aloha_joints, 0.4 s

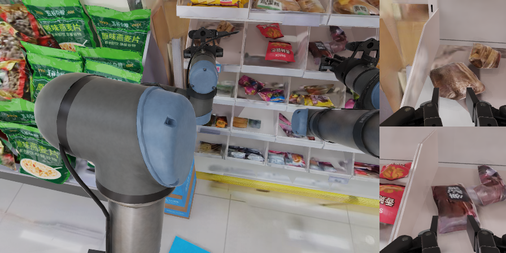R joints -88 -119 -113 28 93 -2, 735 -371 60, 91 9 -41, 10 -99 0, 35. L joints -101 -126 -100 23 105 -7, 770 68 65, 92 9 -39, 10 -99 0, 34. Camera 79 -2 609, 52 12 -84, 12 -99 -6
[-1.756, -2.208, -1.749, 0.400, 1.841, -0.129, 0.39, -1.531, -2.084, -1.971, 0.495, 1.630, -0.044, 0.40]

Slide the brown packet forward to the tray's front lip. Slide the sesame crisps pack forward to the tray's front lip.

[-1.755, -2.252, -1.689, 0.398, 1.855, -0.132, 0.40, -1.538, -2.127, -1.916, 0.498, 1.648, -0.046, 0.40]
